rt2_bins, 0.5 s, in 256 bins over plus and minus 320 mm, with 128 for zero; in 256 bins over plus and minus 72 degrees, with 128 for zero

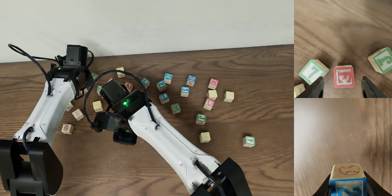R 372 58 95, 3 23 -97, 98 -18 -2, 30. L 594 229 75, 47 27 -84, 46 -89 -2, 42. Camera 168 -15 749, 45 -2 -89, -7 -100 -1

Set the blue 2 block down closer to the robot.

0 114 138 113 126 129 139 214 128 128 122 129 128 127 140
